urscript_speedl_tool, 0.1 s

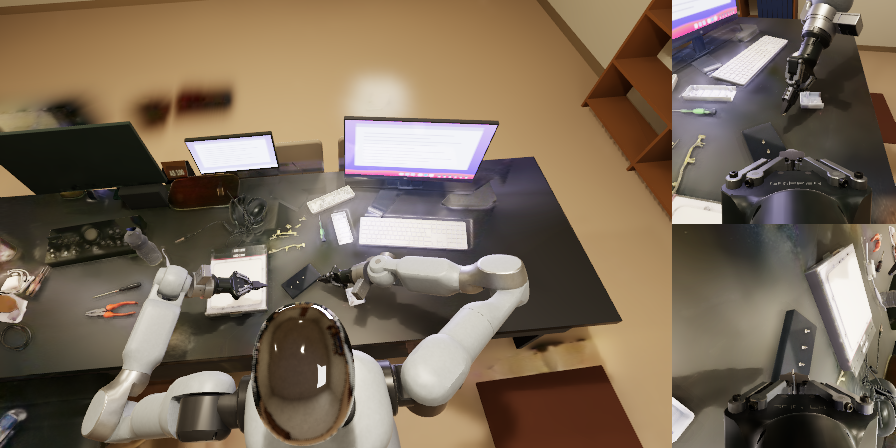R -87 1217 540, -73 65 21, -56 -75 35, 4. L -262 1128 482, 80 56 22, 27 0 -96, 0. Camera 1278, -2 84 54, 100 2 0

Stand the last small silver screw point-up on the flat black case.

speedl(in_tool([-0.027, 0.049, 0.041, -0.09, 0.15, 1.22]), a=5) # right
rq_move(251) # right
speedl(in_tool([0.000, 0.000, 0.000, 0.00, 0.00, 0.00]), a=5) # left
rq_move(254) # left
